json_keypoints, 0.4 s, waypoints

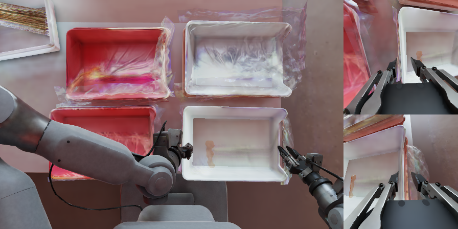R 210 -402 72, 56 21 -80, -1 -97 -26, 36. L 224 -30 109, 13 -27 -95, -2 -96 27, 36. Camera 296 14 933, 4 0 -100, 0 -100 0
{"right": {"points": [142.3, -427.0, 168.4, 209.8, -375.2, 79.3, 209.2, -429.4, 65.0]}, "left": {"points": [208.2, 2.3, 223.8, 223.6, -57.2, 116.9, 224.5, -2.8, 101.7]}}

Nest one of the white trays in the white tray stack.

{"right": {"points": [156.3, -416.4, 150.2, 223.6, -364.6, 61.1, 223.3, -417.8, 46.9]}, "left": {"points": [211.8, -6.2, 199.7, 227.2, -62.0, 91.1, 228.0, -8.6, 77.7]}}
